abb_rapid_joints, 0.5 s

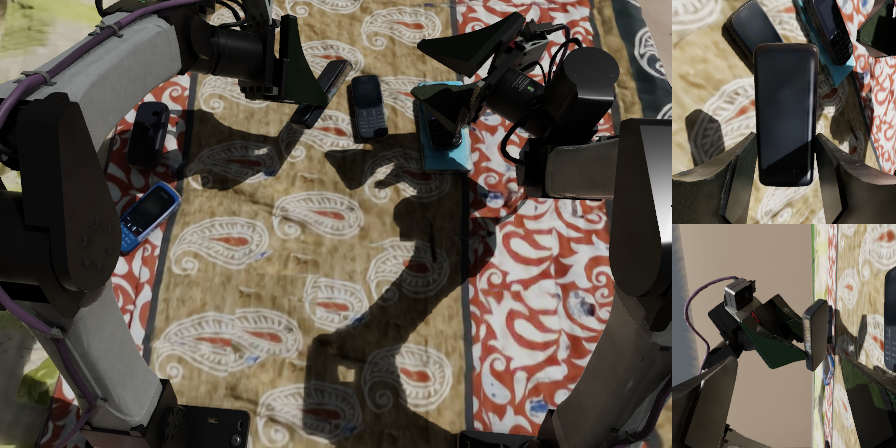R joints 1 124 59 64 -53 90, 473 -68 131, 60 80 -1, -2 -1 -100, 85. L joints -2 118 89 -30 48 1, 448 89 97, 32 -75 -58, -42 -66 62, 47. Camera 57 -2 646, 35 6 -94, 8 -100 -4
T_ROB_R: MoveAbsJ [0.6,124.1,59.0,64.0,-52.8,89.7], vmax, fine, tool0;
T_ROB_R: g_MoveTo 84.7;
T_ROB_L: MoveAbsJ [-2.1,118.2,88.6,-29.7,47.6,1.4], vmax, fine, tool0;
T_ROB_L: g_MoveTo 46.7;

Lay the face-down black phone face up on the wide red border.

T_ROB_R: g_MoveTo 85.0;
T_ROB_L: MoveAbsJ [-1.2,110.6,71.2,5.9,57.6,-37.7], vmax, fine, tool0;
T_ROB_L: g_MoveTo 2.3;
